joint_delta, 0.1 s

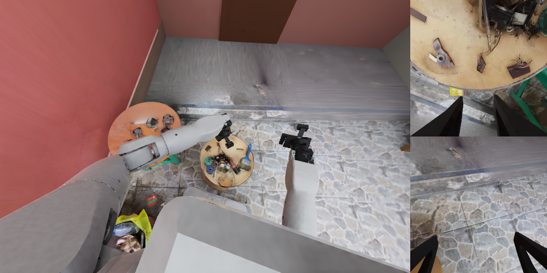R joints 6 -8 -1 97 1 -41 -1, 590 -297 223, 77 -11 -63, -1 -99 15, 89. L joints 27 27 -57 -80 -53 -3 76, 508 91 117, 0 0 -100, -70 72 0, 36. Torso joints -353. Base. Head 18 66. Camera 140 78 940, 39 12 -91, 30 -95 0

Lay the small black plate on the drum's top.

L501505502489503502508501 B500500500 E500501
